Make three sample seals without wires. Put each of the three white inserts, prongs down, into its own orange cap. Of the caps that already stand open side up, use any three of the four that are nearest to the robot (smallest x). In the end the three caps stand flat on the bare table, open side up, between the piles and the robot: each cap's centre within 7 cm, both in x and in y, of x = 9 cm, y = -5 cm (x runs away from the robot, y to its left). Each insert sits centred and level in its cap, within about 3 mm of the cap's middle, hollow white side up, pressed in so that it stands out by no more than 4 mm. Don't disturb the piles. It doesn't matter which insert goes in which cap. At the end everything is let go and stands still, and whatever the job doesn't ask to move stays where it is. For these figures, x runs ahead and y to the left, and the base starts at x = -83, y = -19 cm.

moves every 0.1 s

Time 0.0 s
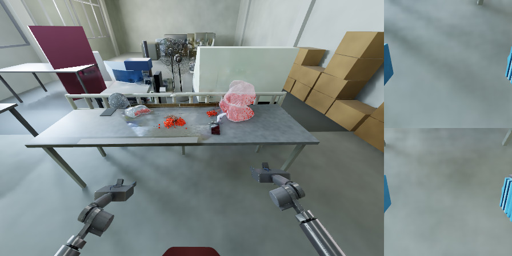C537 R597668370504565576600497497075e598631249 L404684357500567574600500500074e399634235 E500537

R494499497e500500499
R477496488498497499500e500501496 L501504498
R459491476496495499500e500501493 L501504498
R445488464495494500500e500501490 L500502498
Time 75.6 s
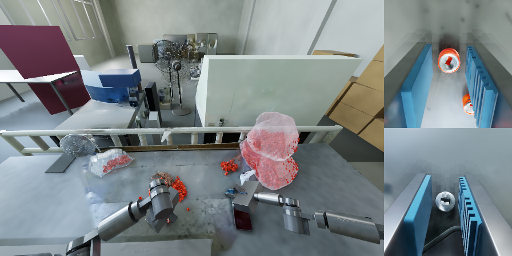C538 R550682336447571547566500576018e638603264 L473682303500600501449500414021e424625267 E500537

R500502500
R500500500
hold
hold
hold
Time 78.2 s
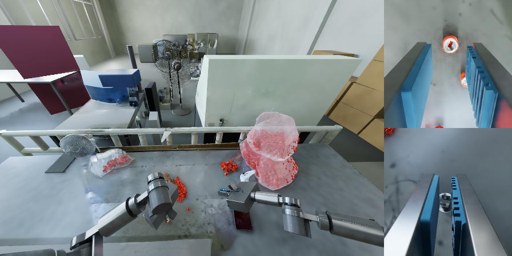C538 R534668329435563543569525568008e636605262 L473673303500600501449501414021e427623269 E500537

R440465470481511529500e481531481
R441457471477513533500e478534475
R449451475474515535500e475535468
R462446482471517536500e474534462
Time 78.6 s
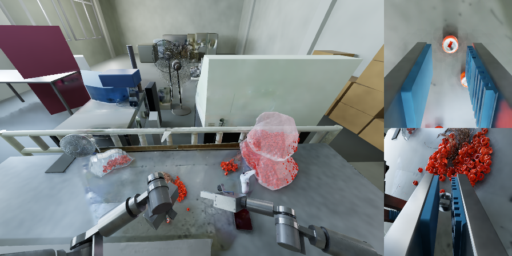C538 R511649319418540541554576536008e627619250 L473673303500600501449501414021e427623269 E500537

R476447490469517537500e473530457
R491452498469518537500e472526452
R506459505469519535500e472521450
R519468509470519532500e473515450
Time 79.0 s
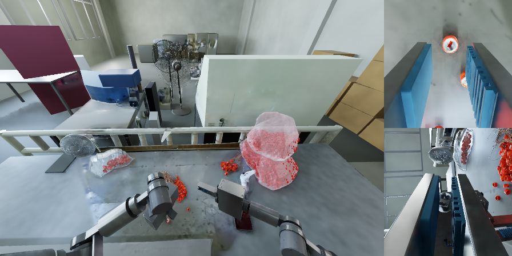C538 R509629319416515552508599485008e616629231 L473673303500600501449501414021e427623269 E500537

R527478511473518529500e475510453
R531488511477516525500e478505458
R530495509481514520500e482502465
R525499506486511514500e486500474
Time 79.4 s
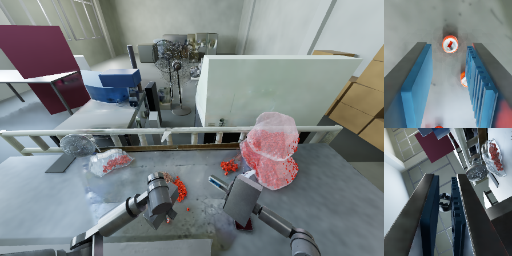C538 R522625323426506567469585458008e607631215 L473673303500600501449501414021e427623269 E500537

R515501503492506508500e492499484
R506501501497502503500e497500494
hold
hold
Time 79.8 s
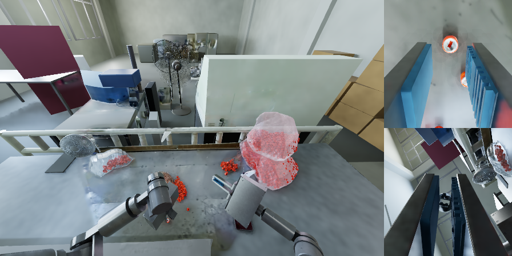C538 R524625323428506569463581455008e605631212 L473673303500600501449501414021e426623269 E500537

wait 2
L503501500500499499500e499500501
L510502501498497495500e496499503
L520501501496495490500e493498506
L529499501494492485500e490497508
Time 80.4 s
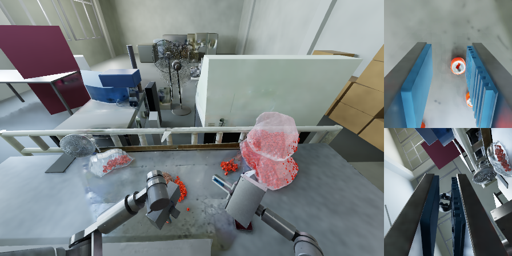C538 R524625323428506569463581455008e605631212 L480673303511599497454502411021e424622271 E500537

L537494501492489481500e488496510
L543487502490486478500e486494512
L547477505488484476500e484493513
L547467508485482475500e484492514
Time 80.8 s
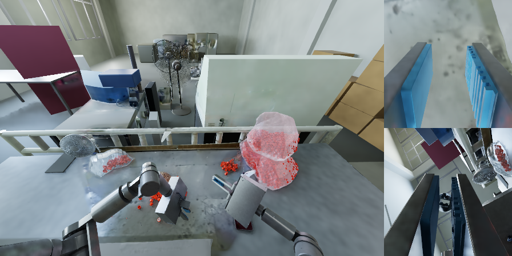C538 R524625323428506569463581455008e605631212 L499665304545588487475498403021e418620276 E500537

L545456513483480474500e483491513
L541447518482480474500e483491513
L534442522482480475500e483491512
L526440526483481477500e484491510
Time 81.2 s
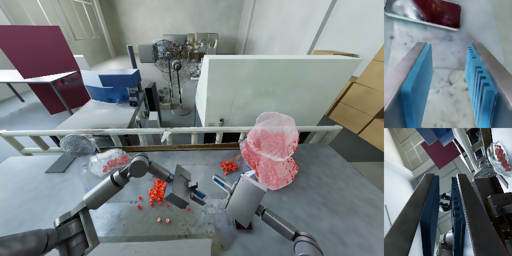C538 R524625323428506569463581455008e605631212 L515643311578561484500475403021e412616281 E500537

L518442527484484479500e486492509
L512449526486486482500e489493507
L507462521489490487500e492495505
L503478512494494493500e496496503
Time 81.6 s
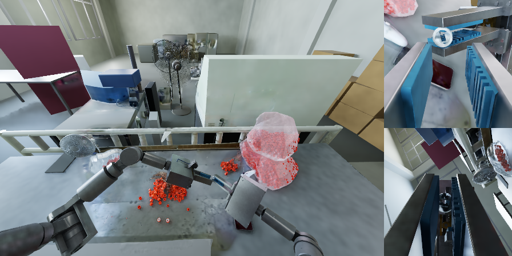C538 R524625323428506569463581455008e605631212 L520624321592539490509456410021e408613283 E500537

L501491505498498498500e498499501
hold
hold
hold
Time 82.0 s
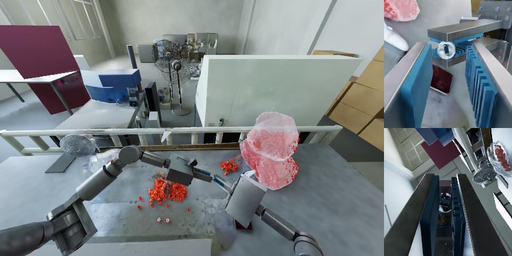C538 R524625323428506569463581455008e605631212 L520622322592538491510455411021e407613284 E500537

hold
L501500501
L503500501
L503500501
L503501501
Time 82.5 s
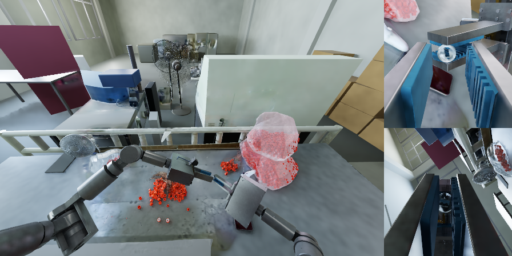C538 R524625323428506569463581455008e605631212 L521622322592538491510455411021e408613284 E500537

L503501501
L503501500
L503501500
L502501501
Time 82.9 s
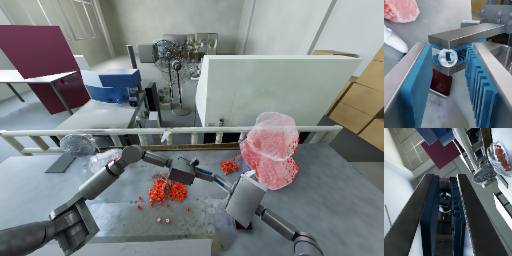C538 R524625323428506569463581455008e605631212 L522623322592538491510455411021e409612284 E500537

hold
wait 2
L501501500
L503502499
L503501500
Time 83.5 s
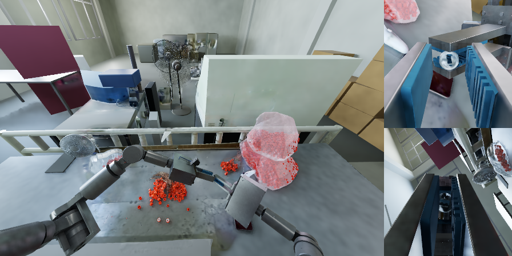C538 R524625323428506569463581455008e605631212 L522623322592538491510455411021e410612284 E500537

L503501500
L503502500
L502501500500500500485
L501500500500500500485
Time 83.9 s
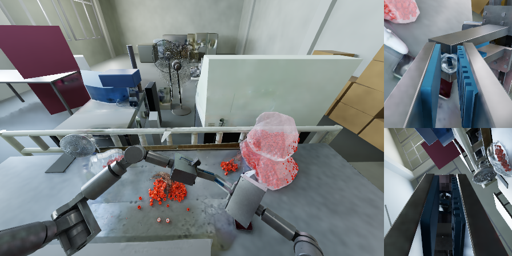C538 R524625323428506569463581455008e605631212 L523623322592538491510455411009e410612284 E500537

hold
hold
hold
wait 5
R499500500500500500511
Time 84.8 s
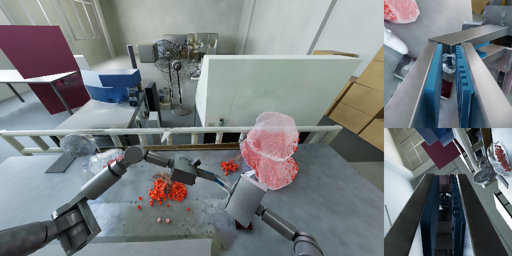C538 R524625323428506569463581455011e605631212 L523623322592538491510455411008e410612284 E500537

R500500500500500500511
R500500500500500500505
hold
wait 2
R503495500 L496495500
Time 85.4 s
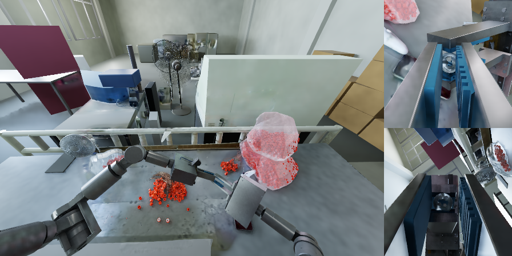C538 R524624323428506569463581455018e605631212 L523623322592537491510455411008e410612285 E500537

R506489499 L493490500
R511480499 L487480501
R515474499 L482473502
R510484500 L488483502
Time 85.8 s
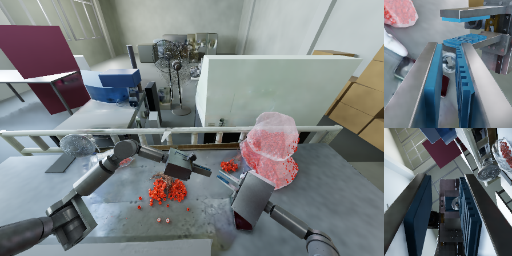C538 R529616323428505569463581455018e605631212 L518615323592538491510456411008e407610286 E500537

R502496500 L496496501
hold
hold
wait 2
L497507499502501502500e499502498
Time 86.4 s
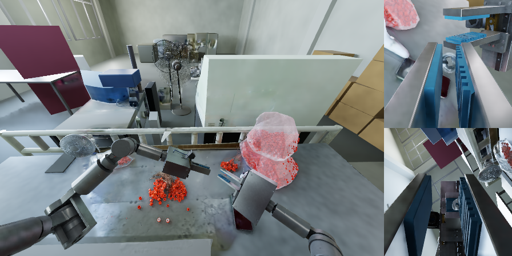C538 R529615323428506569463581455018e606631212 L517614323592538491510456411008e406610286 E500537

L487525498508503507500e496504496
L472548498515507515500e491506494
L455567497521512522500e488507492
L439578497524516528500e486509490
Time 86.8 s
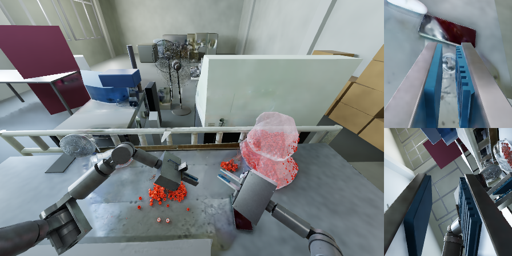C538 R529615323428506569463581455018e606631212 L503637322578562492504482402008e402612284 E500537

L423581497523518532500e484510488
L410576497521521534500e482510487
L402565497518523534500e482509486
L401551496513522533500e484508487
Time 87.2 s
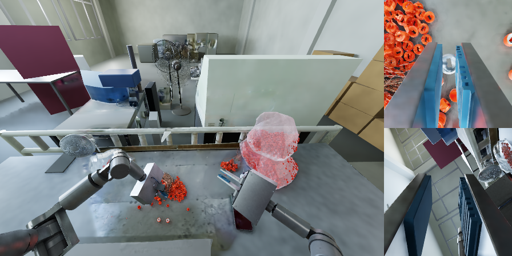C538 R529615323428506569463581455018e606631212 L465667321537593498474508404008e395616279 E500537

L407537495509520531500e486506488
L420523494505517527500e488505490
L439512495503513520500e491503493
L464506497501507512500e494502495
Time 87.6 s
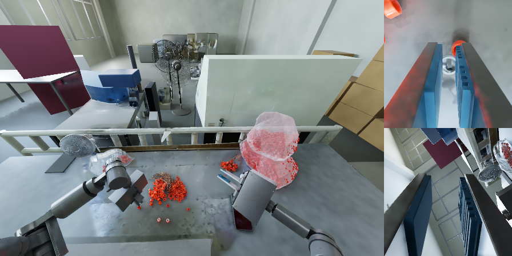C538 R529615323428506569463581455018e606631212 L435675319503600501451502413008e391618275 E500537

L486502498500502505500e498501498
L498500500
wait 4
L501501499
L502502499
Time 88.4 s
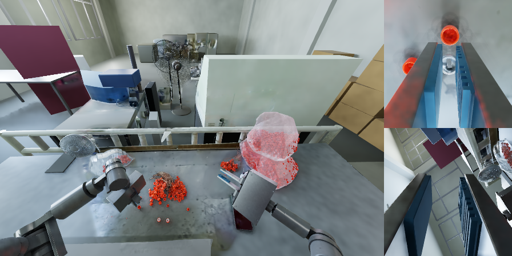C538 R529615323428506569463581455018e606631212 L433676319500600501450501414008e390618275 E500537

L503503498
L503503498
L502503499
L502503499
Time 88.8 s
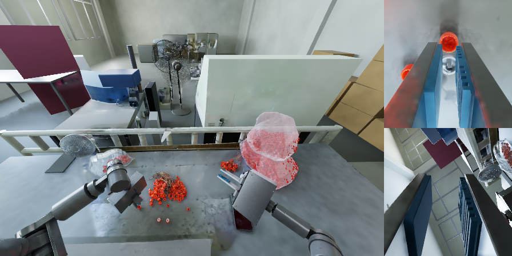C538 R529615323428506569463581455018e606631212 L434677318500600501449500414008e391618274 E500537

L502503498
L502503498
L502503499
L502503499
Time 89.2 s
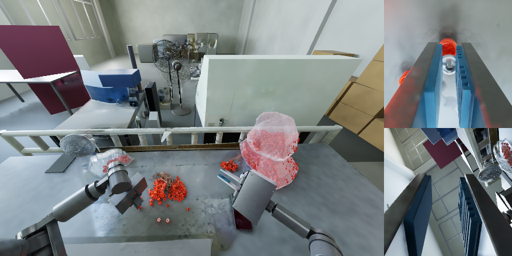C538 R529615323428506569463581455018e606631212 L434678317500600501449500414008e391619274 E500537

L501504499
L501504500
L500503500
L500503500
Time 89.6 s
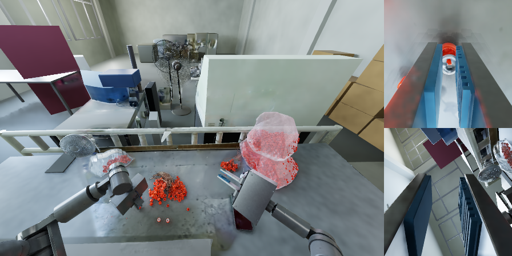C538 R529615323428506569463581455018e606631212 L435679317500600501449500414008e392619273 E500537

hold
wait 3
L501501500
L502502500
L501503500
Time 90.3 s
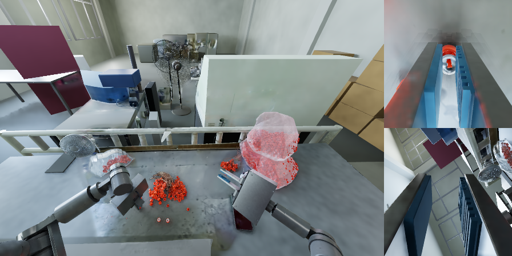C538 R529615323428506569463581455018e606631212 L435680317500600501450500414008e392619273 E500537

L500504500
L500504500
L500503500
L500502500
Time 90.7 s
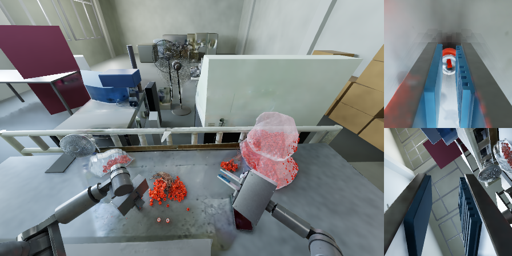C538 R529615323428506569463581455018e606631212 L435682317500600501450500414008e392620273 E500537

L500503500
L500503500
L500500500
L500500500
hold
hold
L500500500
L500499500
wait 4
L500498500
L500497500
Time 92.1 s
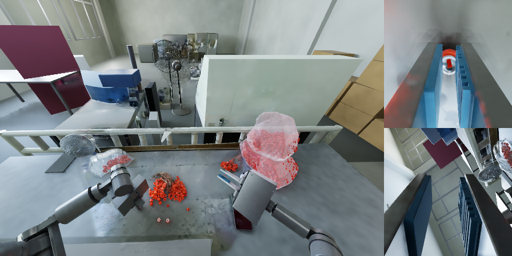C538 R529615323428506569463581455018e606631212 L435682317500600501450501414008e392620273 E500537

L500498500500500500514
L500500500500500500514
L500500500500500500505
hold
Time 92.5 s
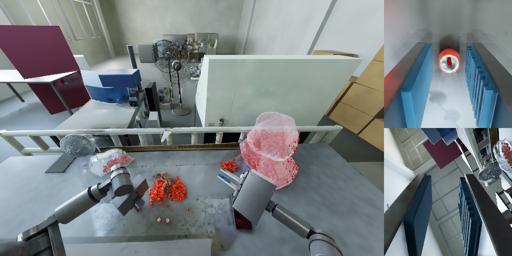C538 R529615323428506569463581455018e606631212 L435681317500600501449500414021e392620273 E500537

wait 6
L500505500
L499510500
L499507501500500500488
L500502500500500500488
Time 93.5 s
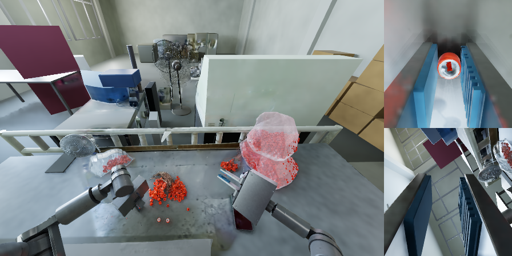C538 R529615323428506569463581455018e606631212 L435683317500600500450500414014e392620272 E500537

L500500500500500500495
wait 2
L500500500500500500506
L500496500
L500492500
L500481500
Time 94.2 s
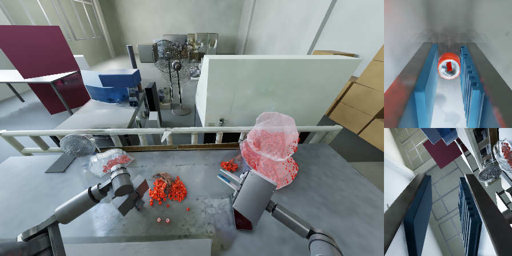C538 R529615323428506569463581455018e606631212 L435681317500600500449500414014e392619273 E500537

L500473500
L500470501
L500470501
L500483500
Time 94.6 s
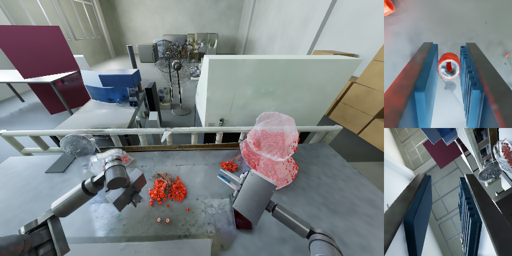C538 R529615323428506569463581455018e606631212 L435669317500600501449500414014e392617276 E500537

L500495500
hold
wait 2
L506506495e506505496
L521517482500501501500e521517486
